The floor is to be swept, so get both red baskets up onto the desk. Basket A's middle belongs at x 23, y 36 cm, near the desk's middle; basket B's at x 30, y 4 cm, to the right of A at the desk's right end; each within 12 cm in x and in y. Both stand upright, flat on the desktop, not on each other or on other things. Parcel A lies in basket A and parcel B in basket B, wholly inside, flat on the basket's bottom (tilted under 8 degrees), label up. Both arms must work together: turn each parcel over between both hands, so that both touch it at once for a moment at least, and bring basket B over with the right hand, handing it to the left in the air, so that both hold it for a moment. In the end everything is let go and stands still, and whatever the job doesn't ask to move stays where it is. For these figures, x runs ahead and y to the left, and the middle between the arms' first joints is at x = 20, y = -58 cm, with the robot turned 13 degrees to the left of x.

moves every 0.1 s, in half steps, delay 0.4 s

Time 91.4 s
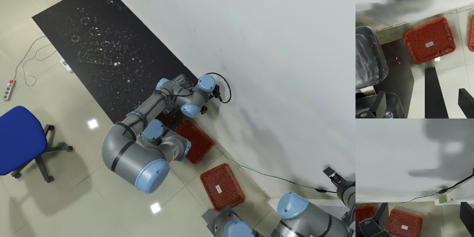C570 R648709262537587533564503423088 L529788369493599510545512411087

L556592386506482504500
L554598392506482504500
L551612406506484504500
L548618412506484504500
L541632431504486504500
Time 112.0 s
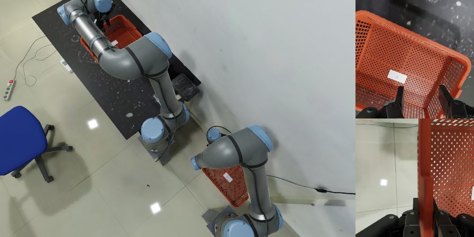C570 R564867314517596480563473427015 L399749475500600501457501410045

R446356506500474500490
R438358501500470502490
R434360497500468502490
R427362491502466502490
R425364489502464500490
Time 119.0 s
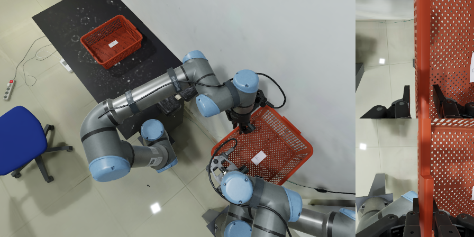C570 R553718266520597516575474561015 L564720314516597480561475425023

L500500500500500500487
hold
hold
R500498500500500500540
R500498500500500500540
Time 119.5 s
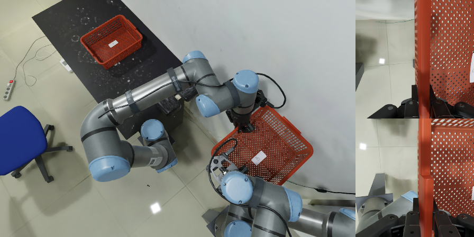C570 R553718266520597516575474561014 L564720314516597480561475425012

R498486498500500500540
R496476496500500498540
R487442491500500498540
R483418485500500500536
R485412485500508502522
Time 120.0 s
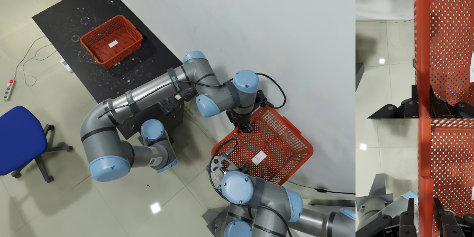C570 R553718266520597516575474561033 L564720314516597480561475425012

R495426486500516502509
R508456493498528502500 L493494509502500502490
R516478497498534504500 L485488517504500504490
R522498502498538506500 L467472543511500507490
R522500502498538506500 L454460560515500511490
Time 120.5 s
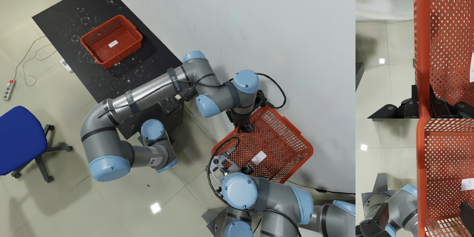C570 R550703263520597516576474559088 L564720314516597480561475425012

R520500503498538506500 L438444583521500516490
R518500503498538504500 L428438591526500520490
R516500505498538506500 L421440602526500520490
R516500505498538506500 L419446602523498518490
R514504505498538506500 L416456606519498515490
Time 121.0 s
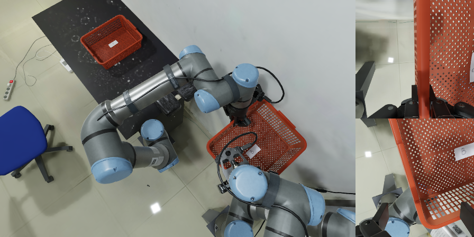C570 R554699263519598510590478537088 L558715322510599487562483424012

R513506507498540506500 L414462607517500511490
R501526518499542512500 L410476613511500507490
R492544529501546518500 L408482615508500505490
R473578544506540526500 L402490617
R460598555510532529500 L400496620
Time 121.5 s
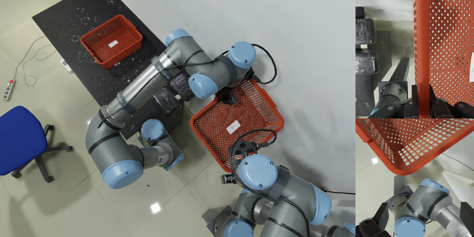C570 R558699264517599504598483508088 L540703345496600504564506423012

R447618564514520531500 L401500622
R441622567516514531500 L403500621
R437624571516510533500 L400500620
R435622573517510535500 L401500622
R436618579519510537500 L398508620
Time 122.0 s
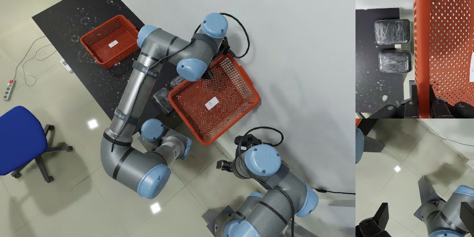C570 R552714273500600505598501479088 L518700372493599509563512423012

R436618579519510537500 L398514618498500498490
R440612583519512537500 L394530610496500496490
R442610582519512537500 L393542604494500494490
R446602582519512537500 L392560592492500495490
R450598580519510537500 L394574584489500493490
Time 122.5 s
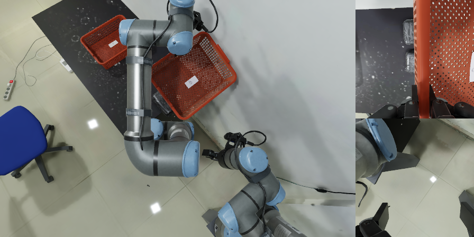C570 R539739288476595518592528473088 L498701397493599509563512423012

R456590579519510539500 L393588574487500491490
R460588579519510539500 L395594568487500489490
R466582579519512539500 L396598564487500489490
R469578576517512537500 L398598562487500489490
R477572574517512537500 L398600562487500489490
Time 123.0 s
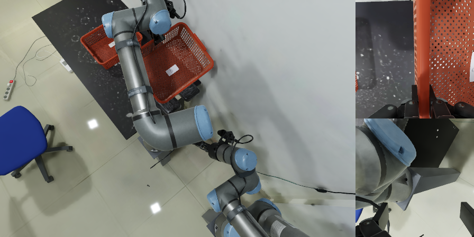C570 R524764309450578537575561473088 L471713421497600503563504423012

R481570574519510537500 L398600562485500489490
R489564571519510539500 L398600562487500489490
R493564569519510539500 L396598562487500489490
R501560566519512539500 L402606557487500489490
R505558564519512537500 L408612557487500491490
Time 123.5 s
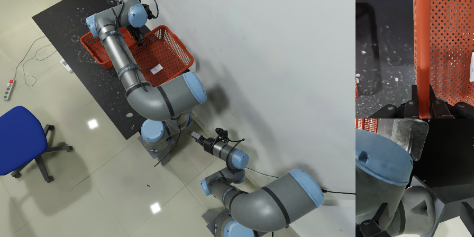C570 R517780325435556551553582478088 L450733434505600493563491423012

R511556563519512537500 L427628543491500493490
R513554561519510537500 L440636534494498494490
R495552569514508529500 L469642516
R477546574512506523500 L486638507
R453536576505504514500 L500610498
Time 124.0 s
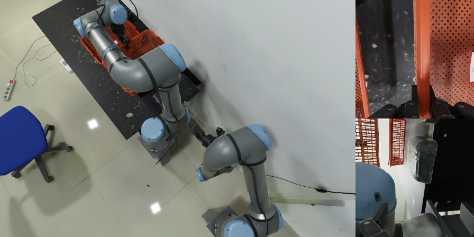C570 R516794343427521565520597491088 L426760449515597482561477425012

R443530572503502508500 L500584500
R450520552 L500554500
R465514537 L500542500
R485508515 L500520498
R492506507 L500510500
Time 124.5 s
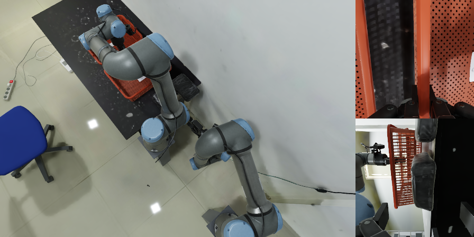C570 R511804359429500570500600500088 L421789452517597480562474426012

R500504500
R500504500
hold
hold
hold
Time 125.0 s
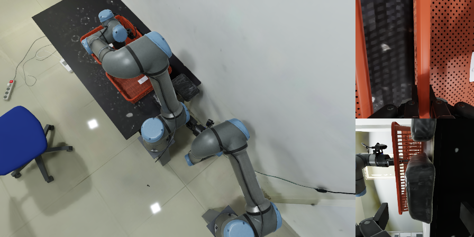C570 R505806365429500570500600500088 L421796452517597480562474426012

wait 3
R494500506500500500490 L500498500500500500521
R487500513500500500490 L500498500500500500521
R474498524500500500491 L498484502500500500521
R464496531 L494472506500500500514
R461496537 L489438513
R461494539 L485412517
R461494539 L495390516502510502500
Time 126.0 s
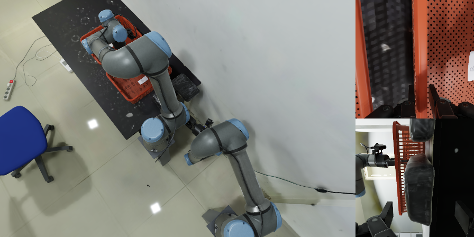C570 R504807367429500570500600500078 L421796452517596480562474426025

R459496537 L509390511504518502500
R466496531 L544406495510540501500
R474498522 L569424483512552501500
R489498511 L596436469516568501500
R494500504 L604436468516572501500
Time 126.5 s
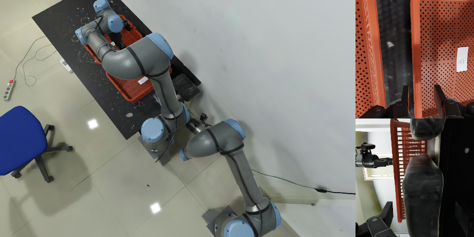C570 R495806375429500570500600500078 L419779455516597480559474424033

L610434464518576501500
L610436464518576501500
L610436464518576501500
L610436466516576501500
L598442469514566501500
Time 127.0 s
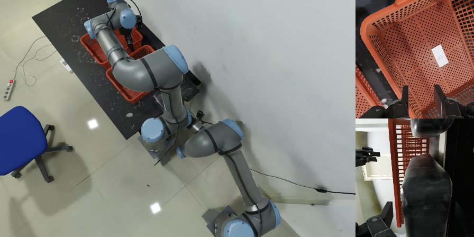C570 R491805379429500570500600500078 L437762451507599485519484403033

L586452472514558501500
L559468480510538501500
L539478487506526502500
L516490495502510500500
L508496495
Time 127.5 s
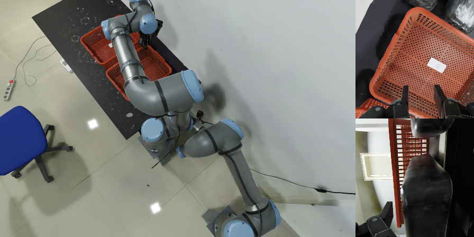C570 R491805379429500570500600500078 L460748443501600496463496407033

hold
hold
hold
hold
R500500500500500500460 L500500500500500500540
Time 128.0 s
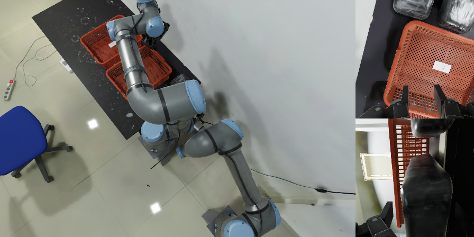C570 R491805379429500570500600500078 L467745441500600500449500414033

R500500500500500500460 L500500500500500500540
R500500500500500500460 L500500500500500500540
R498500500500500500460 L500500500500500500531
R498500500500500500460 L500500500500500500519
R498500500500500500460 L500500500500500500507
R500488500500500500460
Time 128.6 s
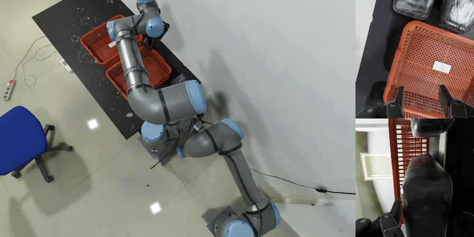C570 R491805379429500570500600500053 L467745441500600500449500414051

R500476500
R502444498
R504420498
R521412511506496496490
R536424525511492491490
